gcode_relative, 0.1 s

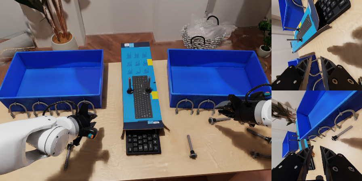R 510 -301 141, 55 47 -69, -29 -67 -69, 23. L 503 148 96, 63 -33 -70, -65 26 -71, 22. Camera 81 -5 796, 62 0 -78, 0 -100 0

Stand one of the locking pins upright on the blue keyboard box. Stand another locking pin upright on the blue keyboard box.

T1 G91 G1 X-7.5 Y-13.9 Z-1.4 A0.8 B2.7 C-2.4 S23.0
T2 G91 G1 X-7.5 Y6.1 Z-1.5 A3.4 B-1.0 C-2.3 S22.7
